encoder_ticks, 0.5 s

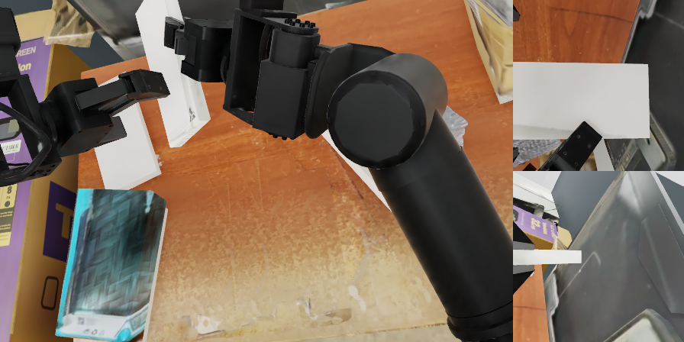R joints -15 -13 13 -112 -83 49 -31, 507 -6 207, 67 64 -38, 24 -67 -71, 14. L joints -49 54 -62 -117 135 19 47, 438 46 177, 38 -57 -73, 0 -79 62, 107. Camera 106 -225 739, 36 25 -90, -8 -95 -29
1881,1899,2197,772,1101,2606,1694,14,1490,2657,1343,714,3581,2261,2579,107

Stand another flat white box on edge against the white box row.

1912,1758,2249,617,1107,2707,1579,0,1448,2624,1272,817,3607,2283,2816,106
